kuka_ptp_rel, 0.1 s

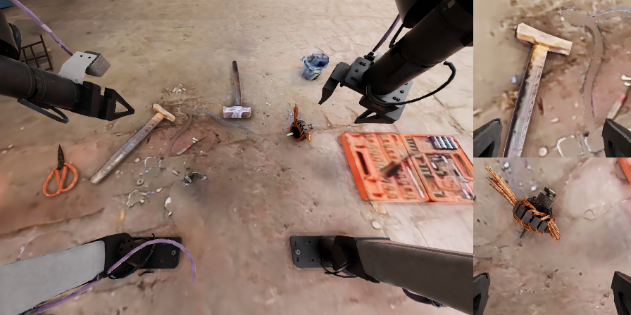R joints -1 93 88 -75 1 33, 325 -254 199, 18 -2 -98, -55 -83 -8, 90. L joints 18 89 72 -50 17 32, 357 316 172, 46 -16 -88, -30 -95 2, 71. Camera 97 -1 448, 38 -1 -92, -1 -100 0

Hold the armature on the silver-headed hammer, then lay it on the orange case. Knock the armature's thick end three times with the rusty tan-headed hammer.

R: PTP_REL {A1 0.29, A2 3.38, A3 1.34, A4 -0.26, A5 -1.00, A6 5.28}
L: PTP_REL {A1 0.29, A2 3.56, A3 0.60, A4 2.12, A5 1.20, A6 2.44}
L: GRIP(70.3)
